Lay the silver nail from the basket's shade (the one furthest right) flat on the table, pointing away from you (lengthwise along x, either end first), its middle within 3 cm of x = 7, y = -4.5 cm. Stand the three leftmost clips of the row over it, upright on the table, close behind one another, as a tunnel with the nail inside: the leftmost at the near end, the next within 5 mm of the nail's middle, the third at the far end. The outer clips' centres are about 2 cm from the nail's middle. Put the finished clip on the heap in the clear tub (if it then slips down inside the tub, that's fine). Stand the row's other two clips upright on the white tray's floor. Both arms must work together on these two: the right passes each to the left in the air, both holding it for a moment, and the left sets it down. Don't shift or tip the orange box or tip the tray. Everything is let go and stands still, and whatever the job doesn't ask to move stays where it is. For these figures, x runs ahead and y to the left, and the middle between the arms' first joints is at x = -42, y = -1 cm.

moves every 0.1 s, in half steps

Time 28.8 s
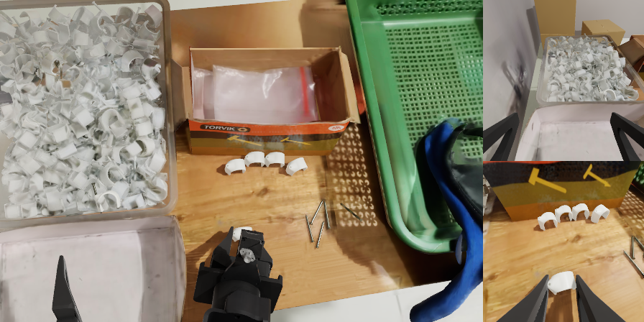C571 R518672280512554584599502485029e571647202 L453642265489536593599503511099e455653148

R506518499
R506512499e505498507
R504510498498500500519e505496507
R506504501498500498519
R506504499498500498514
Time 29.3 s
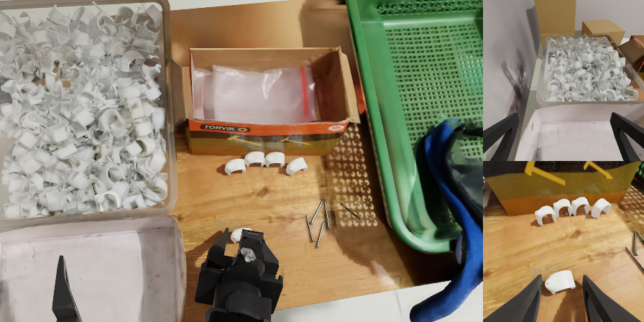C571 R518674280512555582599501485044e572647203 L453642265489536593599503511099e455653148

hold
hold
hold
hold
R500494498
R498488496502502500500
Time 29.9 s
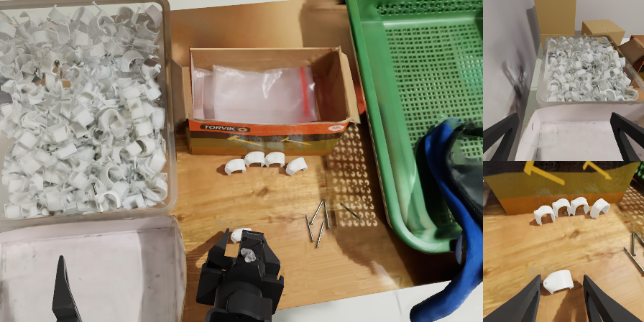C571 R519674279513555583599500485045e572647203 L453642265489536593599503511099e455653148

R497476492504502502509
R495470485504502504509
R493466489503488506508
R499472494501478506500
R514480499502470504500
